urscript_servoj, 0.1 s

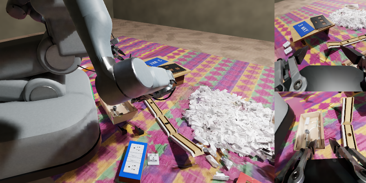R joints -45 55 -29 85 1 -10 -53, 261 8 90, -18 64 -75, 98 16 -10, 45. L joints 117 -61 -50 -114 -23 10 17, 303 343 218, 78 -20 -60, -26 -96 -3, 101. Camera -5 -793 663, 28 81 -51, 95 -32 0
servoj([-0.7876, 0.9586, -0.5146, 1.4770, 0.0099, -0.1812, -0.9255]) # right
rq_move(143) # right
servoj([2.0387, -1.0638, -0.8642, -1.9817, -0.3950, 0.1665, 0.3017]) # left
rq_move(0) # left

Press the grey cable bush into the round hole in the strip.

servoj([-0.8508, 0.9314, -0.5351, 1.5438, -0.0157, -0.1619, -0.8741]) # right
rq_move(141) # right
